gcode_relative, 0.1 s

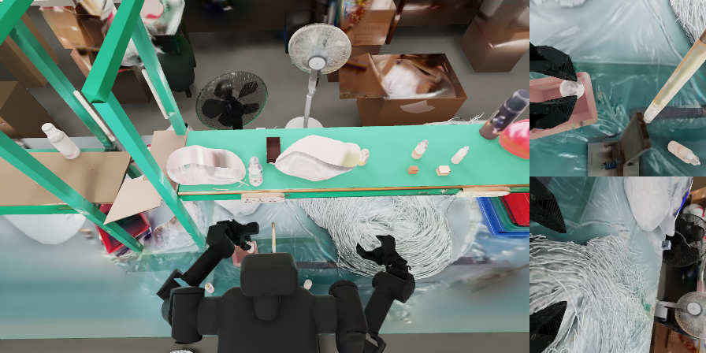R 379 -460 230, 76 27 -59, 35 -94 2, 95. L 390 95 147, 2 -34 -94, -100 1 -2, 23. Camera -106 -13 1591, 53 2 -85, -1 -100 -2

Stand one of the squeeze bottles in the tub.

T2 G91 G1 X-0.2 Y0.2 Z-10.1 A0.0 B0.0 C0.0 S0.0
